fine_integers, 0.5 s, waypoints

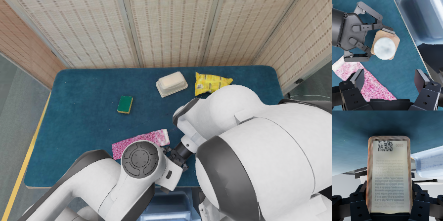R 166 -18 69, -59 68 -43, -76 -65 1, 49. L 170 13 224, 0 0 -100, -86 51 0, 68. Camera 139 -45 864, 38 1 -93, -5 -100 -3
16644,-1795,6911,-21233,9865,13394,4862,17031,1268,22400,15509,-27305,-45,6772

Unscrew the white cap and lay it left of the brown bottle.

16646,-1728,6882,-21184,9826,13421,868,16680,196,22029,15357,-27413,18,6777
